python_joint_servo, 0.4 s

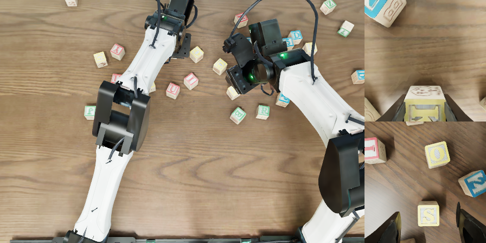R joints 15 110 82 -37 -9 -18, 435 -105 100, 35 25 -90, 57 -82 -1, 48. L joints -20 150 133 -53 -5 -13, 555 63 25, 35 -3 -94, -11 -99 -1, 30. Camera 35 63 900, 32 -3 -95, -1 -100 3
right.servo_j([0.261, 1.912, 1.429, -0.651, -0.157, -0.308])
right.gripper.move(0.048)
left.servo_j([-0.350, 2.614, 2.323, -0.931, -0.082, -0.223])
left.gripper.move(0.030)

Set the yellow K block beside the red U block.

right.servo_j([0.208, 2.141, 1.785, -0.772, -0.063, -0.137])
right.gripper.move(0.049)
left.servo_j([-0.352, 2.498, 2.304, -0.961, -0.079, -0.238])
left.gripper.move(0.015)
